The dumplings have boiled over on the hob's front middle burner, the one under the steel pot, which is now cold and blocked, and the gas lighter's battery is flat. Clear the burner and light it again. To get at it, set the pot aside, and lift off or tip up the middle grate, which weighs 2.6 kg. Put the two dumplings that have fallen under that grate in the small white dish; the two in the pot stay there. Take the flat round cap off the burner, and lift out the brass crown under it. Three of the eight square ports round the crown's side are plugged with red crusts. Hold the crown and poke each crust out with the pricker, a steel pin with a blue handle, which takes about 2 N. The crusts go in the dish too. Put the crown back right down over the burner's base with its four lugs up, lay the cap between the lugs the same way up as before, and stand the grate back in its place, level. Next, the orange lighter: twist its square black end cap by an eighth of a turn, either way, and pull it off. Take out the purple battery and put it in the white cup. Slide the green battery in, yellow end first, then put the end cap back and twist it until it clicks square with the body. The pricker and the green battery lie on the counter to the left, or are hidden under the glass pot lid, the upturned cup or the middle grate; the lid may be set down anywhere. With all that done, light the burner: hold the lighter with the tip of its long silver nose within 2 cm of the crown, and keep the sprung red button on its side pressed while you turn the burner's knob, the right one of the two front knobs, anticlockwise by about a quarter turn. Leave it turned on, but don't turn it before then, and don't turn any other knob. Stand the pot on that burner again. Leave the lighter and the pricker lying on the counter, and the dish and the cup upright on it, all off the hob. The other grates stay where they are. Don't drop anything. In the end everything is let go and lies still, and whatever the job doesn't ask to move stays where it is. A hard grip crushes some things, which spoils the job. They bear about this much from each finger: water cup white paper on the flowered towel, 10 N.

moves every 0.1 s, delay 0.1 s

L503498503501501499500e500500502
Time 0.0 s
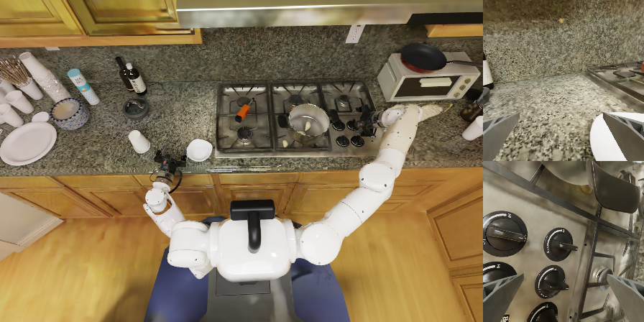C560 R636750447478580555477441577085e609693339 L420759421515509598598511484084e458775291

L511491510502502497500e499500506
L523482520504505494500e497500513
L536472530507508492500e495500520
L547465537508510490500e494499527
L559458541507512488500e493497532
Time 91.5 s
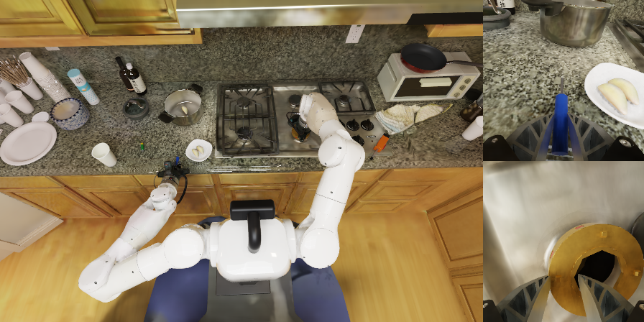C560 R575770442504598520525480595028e577672353 L422769403502547588599490503012e392717268

R451459498507507509490 L527497487513525504490e517513473
R446461496507508510490 L524502497514523504490
R440465495507508511490 L517507511512518505490
R440469495507508511490 L512513519509515505490
R438474494506508510490 L506507515505508503490e490505523
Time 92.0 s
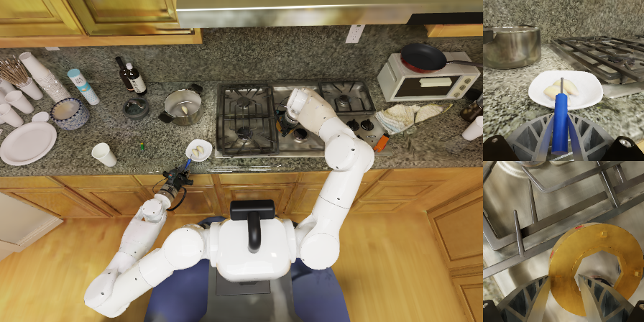C560 R545753438489595530544478587028e578661346 L436769402538526589592502460012e397721260

R438477494506508510490 L500504506501502502490e499506506
R436481493506507509490 L500498502
R436484492506507509490 L499498501
R435489492505506508490 L499498501
R434494491504506507490 L499498502
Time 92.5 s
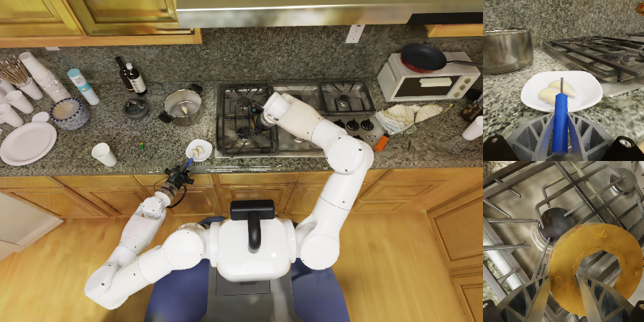C560 R516745434478590539559480578028e575659345 L436771403539526588591503459012e395722265

R434498491504505506490e465491503 L499498502
R432501490504504506490e459490503
R433503491505503504490
R431506491504503504490
R433512491503503503490
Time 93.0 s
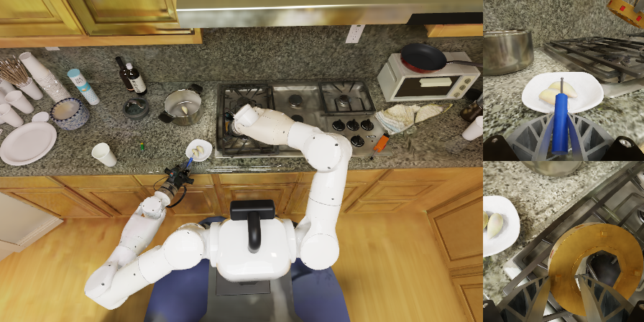C560 R479747428471584546569485571028e557659348 L436770403539526589591504459012e395722265

R433514492503502503490
R434520491503501502490
R435524492503501501490
R445526492
R454524493
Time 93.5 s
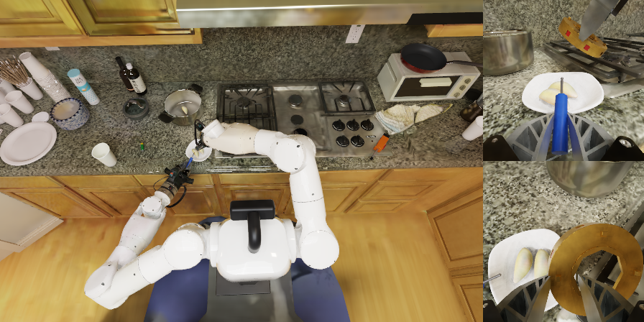C560 R452757424470582549573486567028e538666352 L436770403539526589591504459012e395722265

R475513497e483519504
R491502501e497509503
R500496505
R503493507
R502494506
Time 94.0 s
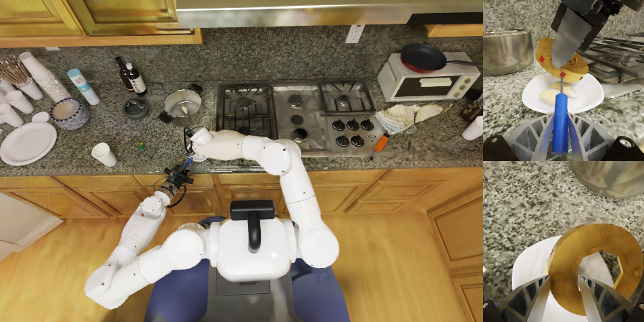C560 R443763421469582549572486568028e530673353 L436770403539526589591504459012e395722265

R502494506
R500495504
R500496503
R500498501
hold
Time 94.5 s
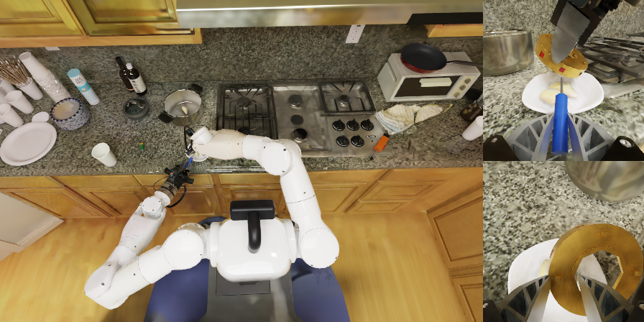C560 R443761422470581550572485568028e530673353 L436770403539526589591504459012e394722265

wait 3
L501500502
L503500505
L503500506
L503501506
L503501507
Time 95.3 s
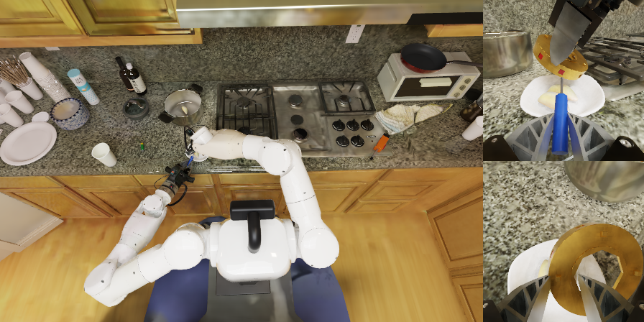C560 R443761422470581550572485568028e530673353 L436770405539526588591504459012e394722267

L503501507
L503500506
L502499504
L502499504
L502499504
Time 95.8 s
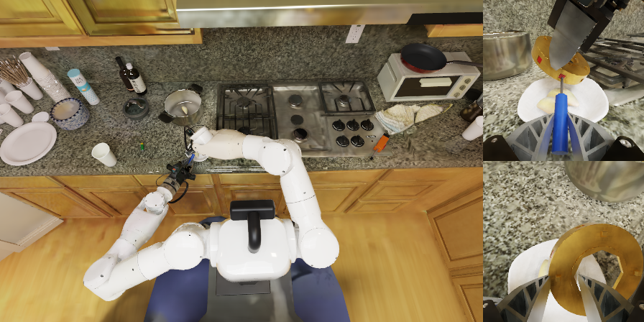C560 R443761422470581550572485568028e530673353 L438769408539525588591504459012e392721271

L502500504
L502500504
L502499504
L503498504
L502499504
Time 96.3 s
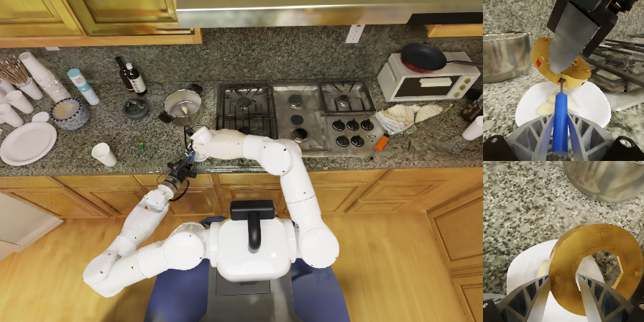C560 R443761422470581551572485567028e530673353 L439769410539525589591504459012e391721273

L503500504
L500501500
L498502496
L497502495
L498502495
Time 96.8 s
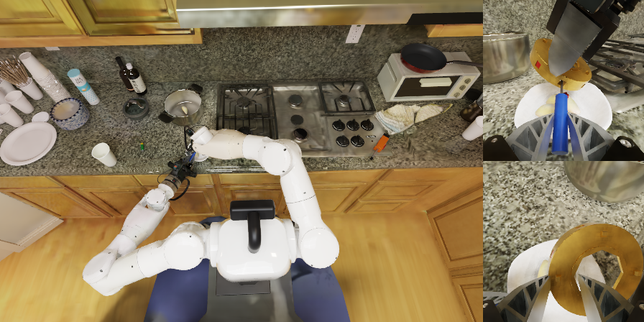C560 R443761422470581550572485568028e530673353 L439769411539526588591504459012e391721274

L498502494
L499502494
L499501494
L498501494
L499500495
